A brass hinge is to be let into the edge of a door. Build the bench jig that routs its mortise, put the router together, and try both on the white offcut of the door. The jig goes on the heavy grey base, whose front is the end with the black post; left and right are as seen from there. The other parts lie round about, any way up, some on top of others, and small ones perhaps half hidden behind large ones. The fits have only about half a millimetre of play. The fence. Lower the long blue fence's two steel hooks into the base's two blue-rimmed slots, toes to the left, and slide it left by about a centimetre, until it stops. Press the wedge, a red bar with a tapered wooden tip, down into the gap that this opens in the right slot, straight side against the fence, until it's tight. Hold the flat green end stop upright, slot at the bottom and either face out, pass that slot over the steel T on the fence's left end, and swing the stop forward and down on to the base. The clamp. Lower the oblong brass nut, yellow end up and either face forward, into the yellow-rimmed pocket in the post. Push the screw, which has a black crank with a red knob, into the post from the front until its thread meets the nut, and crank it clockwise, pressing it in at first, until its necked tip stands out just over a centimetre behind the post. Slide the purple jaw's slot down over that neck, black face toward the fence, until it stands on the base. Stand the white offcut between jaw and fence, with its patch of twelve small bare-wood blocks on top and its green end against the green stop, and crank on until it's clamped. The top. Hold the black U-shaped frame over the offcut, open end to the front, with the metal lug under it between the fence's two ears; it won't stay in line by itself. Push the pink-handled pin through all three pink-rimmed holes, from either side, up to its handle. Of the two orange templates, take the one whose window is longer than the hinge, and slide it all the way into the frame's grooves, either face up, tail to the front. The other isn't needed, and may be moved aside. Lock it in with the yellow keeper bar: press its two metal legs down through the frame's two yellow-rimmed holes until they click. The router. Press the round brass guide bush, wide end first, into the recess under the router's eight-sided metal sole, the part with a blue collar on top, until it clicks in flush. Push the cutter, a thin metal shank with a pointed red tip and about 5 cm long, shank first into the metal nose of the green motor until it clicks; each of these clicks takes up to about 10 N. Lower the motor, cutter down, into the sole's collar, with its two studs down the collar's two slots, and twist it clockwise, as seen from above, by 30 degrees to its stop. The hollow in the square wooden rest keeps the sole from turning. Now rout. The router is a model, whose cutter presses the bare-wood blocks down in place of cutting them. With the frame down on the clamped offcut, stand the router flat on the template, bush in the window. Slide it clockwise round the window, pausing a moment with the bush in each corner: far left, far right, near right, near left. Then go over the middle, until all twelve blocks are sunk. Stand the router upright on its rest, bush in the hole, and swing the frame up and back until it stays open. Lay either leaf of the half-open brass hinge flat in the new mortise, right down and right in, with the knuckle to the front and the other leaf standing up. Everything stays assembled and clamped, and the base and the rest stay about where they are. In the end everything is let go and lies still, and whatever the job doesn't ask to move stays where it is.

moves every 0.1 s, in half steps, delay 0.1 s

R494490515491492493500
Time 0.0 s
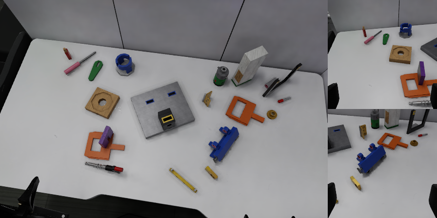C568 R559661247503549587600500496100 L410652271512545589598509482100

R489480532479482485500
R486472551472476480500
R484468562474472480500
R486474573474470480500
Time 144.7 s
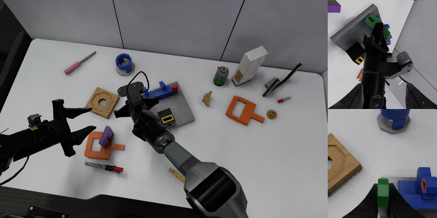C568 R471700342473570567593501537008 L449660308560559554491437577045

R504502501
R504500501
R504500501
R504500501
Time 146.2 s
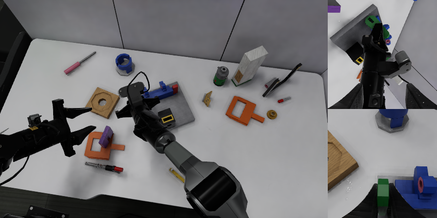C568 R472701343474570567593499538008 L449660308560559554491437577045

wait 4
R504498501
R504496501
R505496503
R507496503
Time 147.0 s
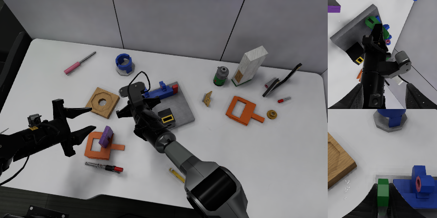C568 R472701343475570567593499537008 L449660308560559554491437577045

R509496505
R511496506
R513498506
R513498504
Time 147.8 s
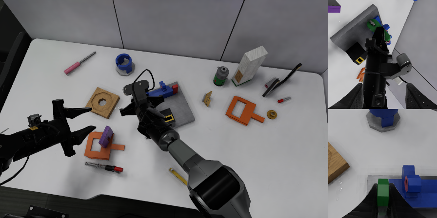C568 R475701344475570567593499535008 L449660308560559554491437577045

hold
R504498501
R504498501
hold
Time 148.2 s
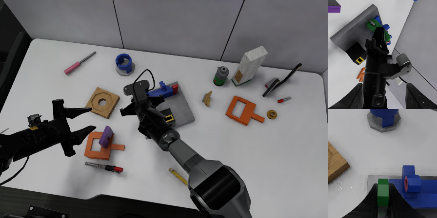C568 R475701344475570567593499536008 L449660308560559554491437577045

hold
hold
hold
R505500493498500498509
R506500487495500497500
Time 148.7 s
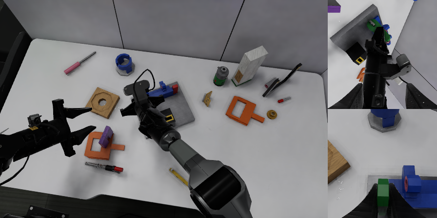C568 R475701344474570566593499537008 L449660308560559554491437577045

R507504481493500495500
R510506476489500496500
R510510474489502494500
R510514474489502494500
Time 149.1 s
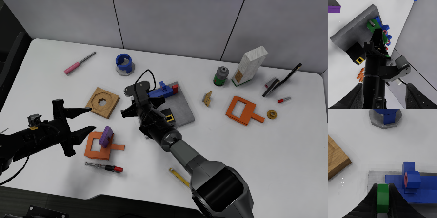C568 R476700342474572564593500538008 L449660308560559554491437577045

R510518474487502492500
R510522474487500492500
R509526472485502492500
R509532472485502492500
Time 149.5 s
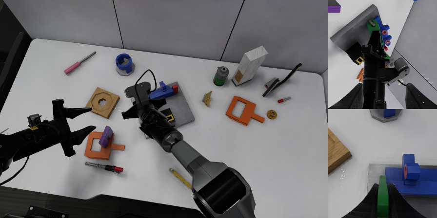C568 R477700340475574562593500538008 L449660308560559554491437577045

R509536472484502490500
R509542472482502489500
R509546472482502489500
R509552472480502489500
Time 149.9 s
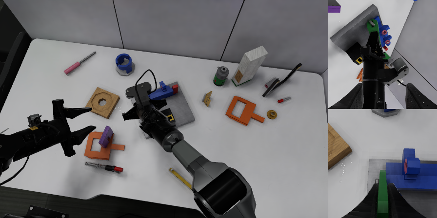C568 R478701339475577559593500538008 L449660308560559554491437577045

R510556474480502489500
R510560474480502489500
R510562476480502489500
R510566476480502487500
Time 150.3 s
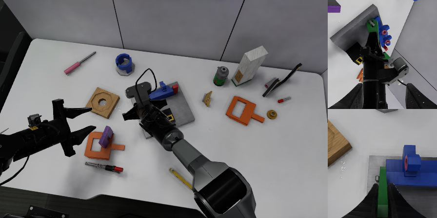C568 R478701338476579557593501538008 L449660308560559554491437577045

R510572476478502488500
R510572476480502487500
R510572474480502487500
R510572474482502489500
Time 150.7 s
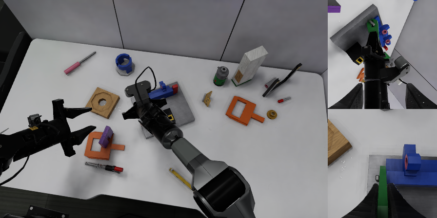C568 R478701338477580555593501538008 L449660308560559554491437577045

R510572474482502489500
R510572474484502489500
R510572474484502489500
R510572474484502489500
R510572474484502489500
R510570474484502489500
R507554481488502492500
R504536489493500495500
R504538487493500495500
R506542485491502493500
R507544481491502493500
R510548476489502494500
R511552472488500492500
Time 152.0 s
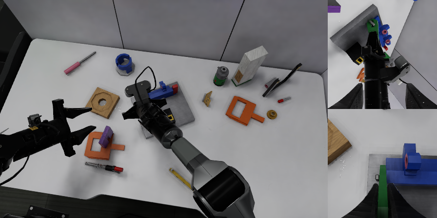C568 R478701338477580555593501538008 L449660308560559554491437577045

R513556467487500492500
R512560463486502490500
R512564462484502490500
R514570461482502489500
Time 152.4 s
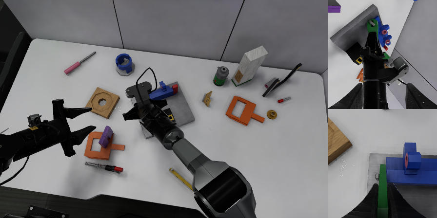C568 R478702338476580555592502538008 L449660308560559554491437577045

R516574461482502487500
R515580459480502487500
R517584459480502487500
R518584461480502487500
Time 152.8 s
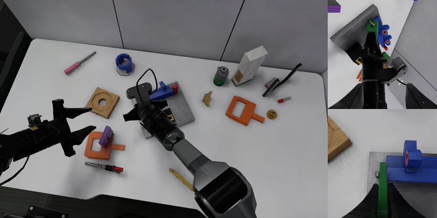C568 R478702337475580555592502538008 L449660308560559554491437577045

R515588459480502487500
R515592459477502486500
R515592459478502488500
R516596461477502486500
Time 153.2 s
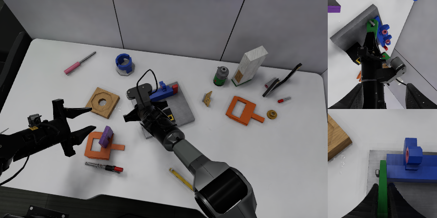C568 R478703337475580555592502539008 L449660308560559554491437577045

R516600461477502486500
R516600461477502486500
R514598461477502486500
R514598461478502488500
R514598461478502488500
R514596461480502487500
R514596461479502485500
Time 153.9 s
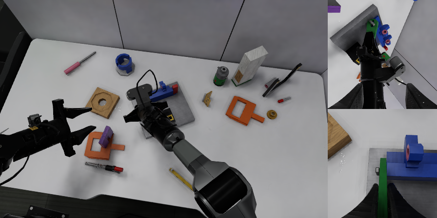C568 R479704336476580554592502538008 L449660308560559554491437577045

R516596461479502485500
R514594461478502488500
R516594463480502487500
R514592463480502487500
R514592463480502487500
R514590463480502487500
R514590463480502487500
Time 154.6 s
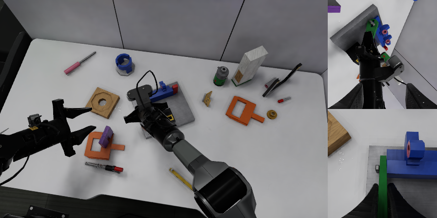C568 R479704336476581554592502538008 L449660308560559554491437577045

R514590465480502487500
R512588465480502487500
R512586465480502487500
R512586465482502487500
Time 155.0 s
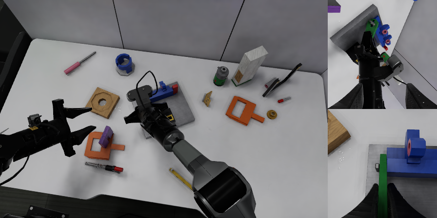C568 R479705336476581553592502538008 L449660308560559554491437577045

R513584467482502489500
R511582468482502489500
R511572470484502490500
R507544481489502494500
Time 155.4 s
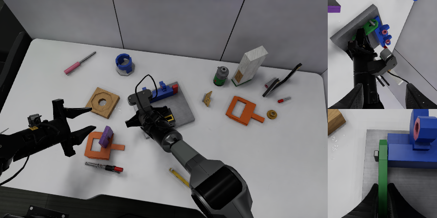C568 R480712333479584550592500538008 L449660308560559554491437577045

R506522487493502497500
R506520487493502497500
R500488502500502500514
R496456513509500505500
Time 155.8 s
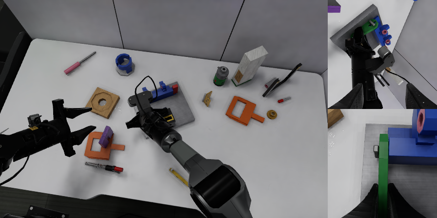C568 R480713333479585549592500538011 L449660308560559554491437577045

R496460513509500505495
R498466514507500505495
R498472511507500505495
R495476507507498505500
